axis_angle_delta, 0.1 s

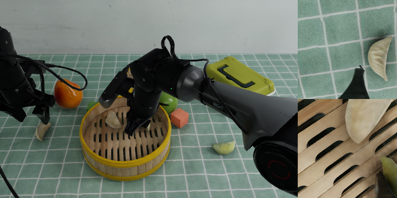R 446 34 44, 31 11 -95, 85 -47 23, 23. L 440 294 67, 12 -2 -99, -15 -99 0, 55. Camera 11 27 510, 74 -2 -67, -2 -100 1

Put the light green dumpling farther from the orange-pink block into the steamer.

right rotation: 0.51 -0.83 -0.24 0.1; gripper: 3.9
left position: 0.0 0.0 -2.1; rotation: 0.91 0.22 -0.35 0.1; gripper: 5.6
